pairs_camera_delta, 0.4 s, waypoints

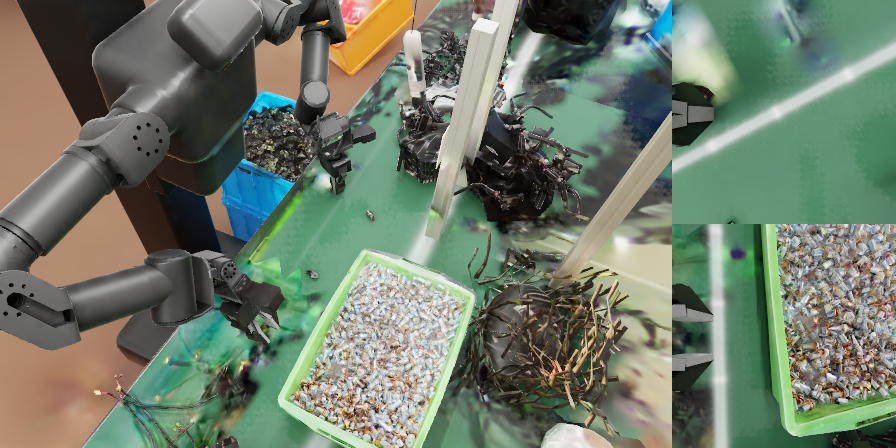R -145 225 1088, 39 69 61, -50 72 -49, 29. L 6 -102 1487, 8 69 72, 54 58 -61, 0. Camera 1133, 0 -61 -79

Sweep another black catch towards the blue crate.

R: position x=-1 y=+0 z=+0 rotation rx=+0.1 ry=+0.4 rz=+0.0 grip=-1 | L: position x=-30 y=-32 z=+24 rotation rx=+1.1 ry=+9.6 rz=+14.2 grip=+1
